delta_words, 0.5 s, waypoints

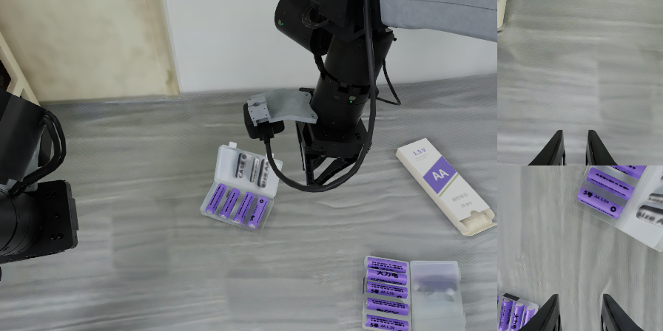R 71 445 341, -20 96 -18, -9 16 98, 28. L -229 423 254, -7 87 50, 98 -3 18, 17. Camera 551, -2 79 62, 100 2 0

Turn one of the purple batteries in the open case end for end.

R left 21 down 11 away 1 tipaway 5 ccw 22 tipright 4 close 1 L left 27 down 7 near 31 tipnear 6 ccw 3 open 1
